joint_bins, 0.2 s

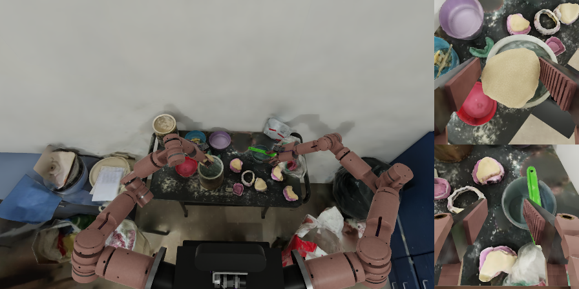R joints -27 48 29 -69 99 57 -43, 529 -195 121, 22 57 -80, 94 -33 2, 43. L joints -144 -94 129 -95 -37 102 -17, 478 92 204, 24 -34 -91, -83 -56 0, 63. Camera -81 15 1317, 49 3 -87, 2 -100 -2

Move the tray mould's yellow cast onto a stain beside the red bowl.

142 157 140 196 131 156 84 139 140 154 110 116 117 128 150 71
